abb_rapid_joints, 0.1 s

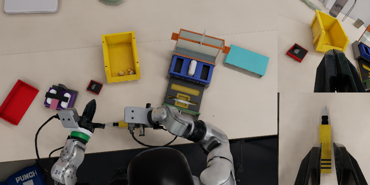R joints -48 -26 38 -27 13 74 41, 234 35 45, 12 65 -75, 98 -20 -2, 16. L joints -6 30 21 -38 -76 49 10, 300 140 136, 88 -42 -22, -27 -83 49, 0. Camera 92 33 930, 26 -5 -96, -18 -98 0
T_ROB_R: MoveAbsJ [-47.6,-25.9,38.3,-26.6,13.0,73.6,40.8], vmax, fine, tool0;
T_ROB_R: g_MoveTo 15.9;
T_ROB_L: MoveAbsJ [-5.8,29.9,20.6,-37.7,-75.7,49.1,9.9], vmax, fine, tool0;
T_ROB_L: g_MoveTo 0.0;

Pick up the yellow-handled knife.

T_ROB_R: MoveAbsJ [-46.7,-25.4,39.3,-27.4,12.5,72.5,39.9], vmax, fine, tool0;
T_ROB_R: g_MoveTo 14.9;
T_ROB_L: MoveAbsJ [-4.3,29.7,21.3,-38.6,-75.0,48.5,8.9], vmax, fine, tool0;
